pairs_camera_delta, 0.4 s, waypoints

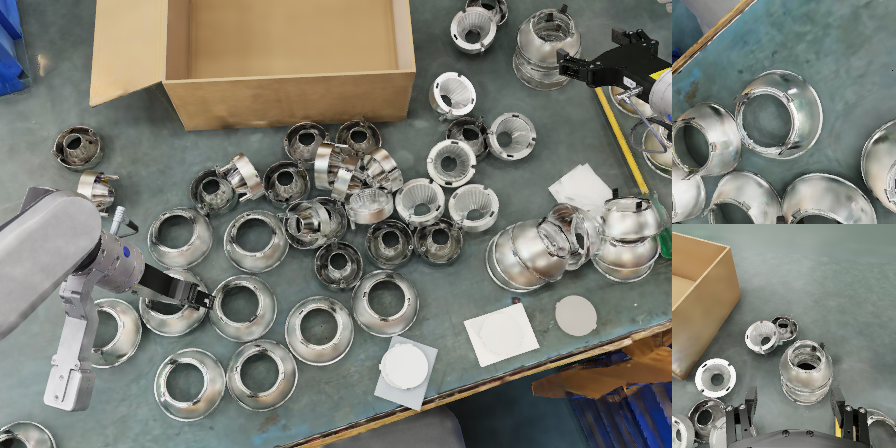R 315 -216 799, -30 -54 79, 92 -37 10, 69. L -191 101 848, 34 36 87, -91 -8 40, 9. Camera 874, 0 -31 -95

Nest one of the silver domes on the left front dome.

L: position x=+2 y=-9 z=-56 rotation rx=+0.2 ry=-0.1 rz=+0.0 grip=-9
